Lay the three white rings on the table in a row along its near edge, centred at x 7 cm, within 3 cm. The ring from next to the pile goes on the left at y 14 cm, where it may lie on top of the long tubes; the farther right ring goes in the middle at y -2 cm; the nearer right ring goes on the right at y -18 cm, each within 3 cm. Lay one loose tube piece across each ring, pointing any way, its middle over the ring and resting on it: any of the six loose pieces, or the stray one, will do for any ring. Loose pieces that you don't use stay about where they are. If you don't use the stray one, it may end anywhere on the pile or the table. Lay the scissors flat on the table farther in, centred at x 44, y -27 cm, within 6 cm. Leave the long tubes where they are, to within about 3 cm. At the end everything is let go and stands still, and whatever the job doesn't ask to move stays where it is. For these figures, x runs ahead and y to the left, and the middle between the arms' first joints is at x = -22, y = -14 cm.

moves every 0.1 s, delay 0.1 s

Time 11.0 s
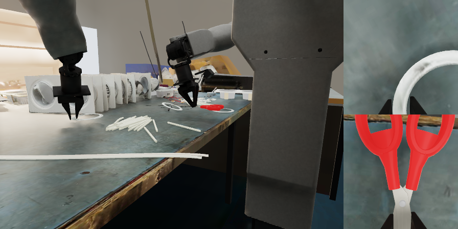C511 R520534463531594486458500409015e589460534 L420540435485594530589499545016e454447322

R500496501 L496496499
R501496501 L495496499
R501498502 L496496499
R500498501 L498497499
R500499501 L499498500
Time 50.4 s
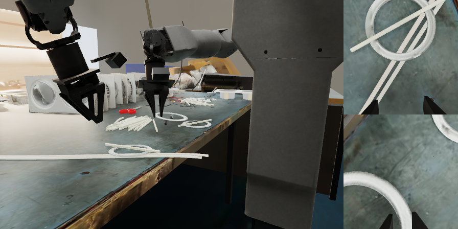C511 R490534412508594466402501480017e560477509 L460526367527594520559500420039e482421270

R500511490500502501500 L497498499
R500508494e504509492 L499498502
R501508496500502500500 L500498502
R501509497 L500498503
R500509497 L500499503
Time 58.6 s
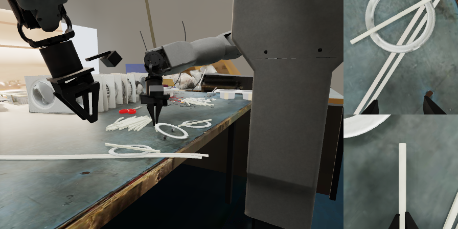C511 R486547439505594466401500485005e572477516 L458526366527594520560500420039e483420270

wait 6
R500493500
R500487500
R500481499
R500479500
R500479498
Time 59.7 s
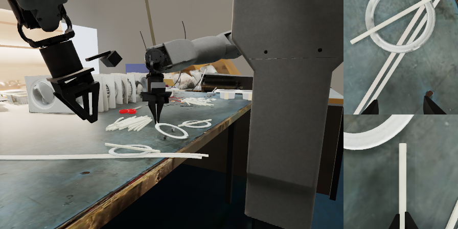C511 R487544437506594466401501484005e572477516 L458526366527594520560500420039e483420270

R502482494
R502489495
R500495499
R499498502
R499498502
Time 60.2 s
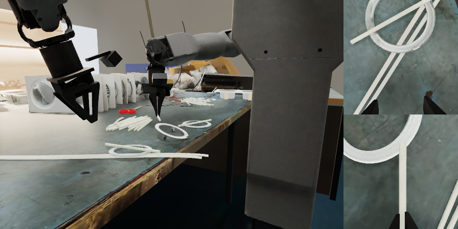C511 R488538434505594465401500484005e572475518 L458526366527594520560500420039e483420270

R499499502
R499499502
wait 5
R505499490502500500500
R509497481503500500500
R511496474504499501500
R512495469504498501500
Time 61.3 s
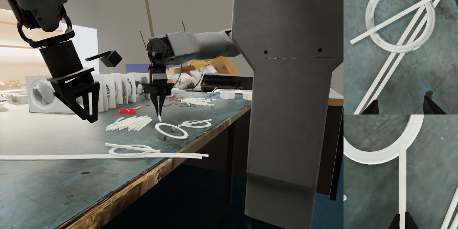C511 R489537434505595468401501487005e572475518 L458526366527594520560500420039e483420270

R511495471503498501500
R509495475503498502500
R508497479504498502500
R508498480504498501500
R506498480504499501500
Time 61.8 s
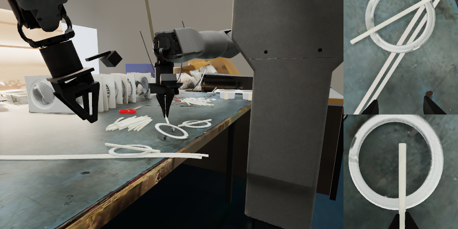C511 R495536422505597476401501485005e567477514 L458526366527594520560500420039e483420270

R505499482504499502500e494509487
R505502483504498502500e497511486
R506505483503499501500
R506505487
R503504492
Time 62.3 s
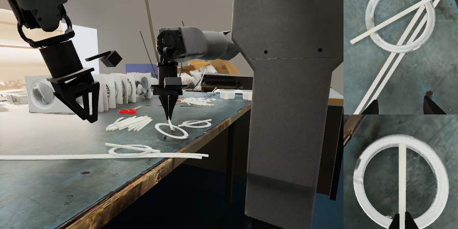C511 R498537416503599483401501485005e564479509 L458526366527594520560500420039e483420270

R501506495501499501500e504510491
R501507495502499501500e505512489
R504509492
R503509493
R500508496
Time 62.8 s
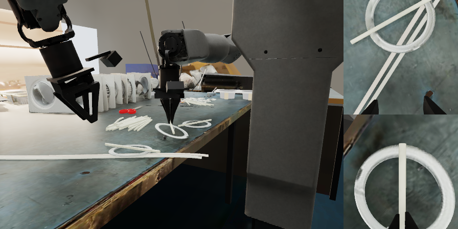C511 R499539414503599485401500484005e565483507 L458526366527594520560500420039e483420270

R499506497
R500503497e505507494
R500501496e504507494
R502502495
R501501497
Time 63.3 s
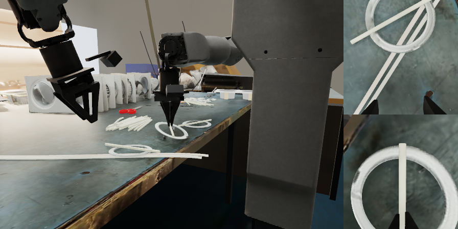C511 R498541414502599485401500485005e567484505 L458526366527594520560500420039e483420270

R500500497
R500500497
hold
hold
hold
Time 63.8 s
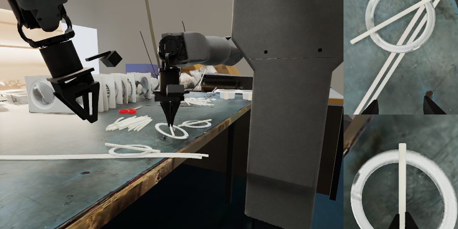C511 R498541413502599485401500484005e567485505 L458526366527594520560500420039e483420270

hold
R500496501500500500536
R500492502500500500536
R499484503500500500524
R499478504500500500505
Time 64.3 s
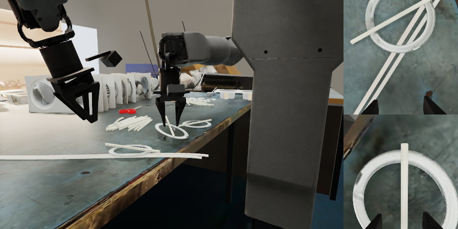C511 R499540413503599485401501483037e566484505 L458526366527594520560500420039e483420270

R498475505
R498477506
R499481506
R499482505
R499483505
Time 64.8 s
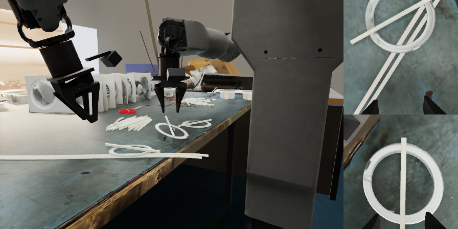C511 R498530414503599485402500482039e564481508 L458526366527594520560500420039e483420270

R499483505
R500484505
R500485504
R500485504
R500486504e492486509
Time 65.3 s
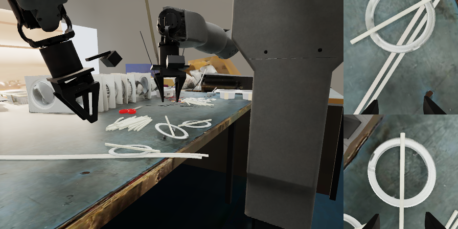C511 R498522416503599485402500482039e561477510 L458526366527594520560500420039e483420270

R500491503e493488508
R497495504
R498499503
R501500502
R501500502
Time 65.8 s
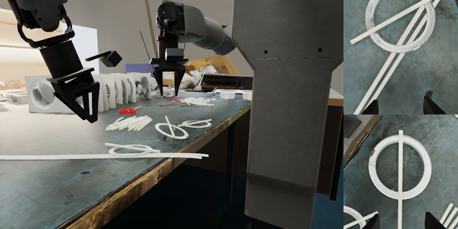C511 R497519416502599485402500482039e559474512 L458526366527594520560500420039e483420270

hold
hold
hold
hold
hold
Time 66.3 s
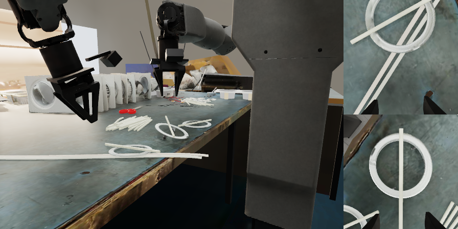C511 R498519417502599485401500483039e560474512 L458526366527594520560500420039e483420270

hold
hold
hold
hold
hold
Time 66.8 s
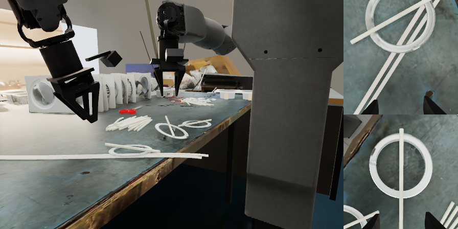C511 R498519417503599485401500483039e560474512 L458526366527594520560500420039e483420270

hold
hold
hold
hold
